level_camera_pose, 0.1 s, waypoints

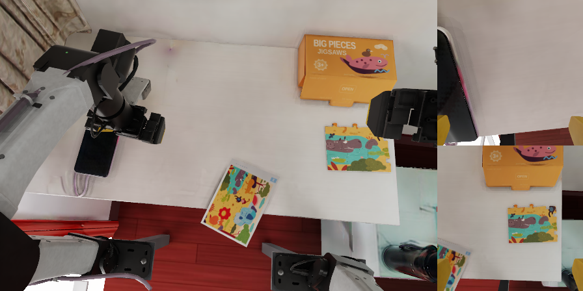R 285 388 152, 2 88 47, 100 1 -6, 94. L -190 594 192, 2 100 -4, 97 -2 -22, 94. Camera 698, 0 97 26, 100 0 0
R571597288502588547600501494094 L453649298502600496597498478094

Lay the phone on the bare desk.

L444646299500600498598500478094
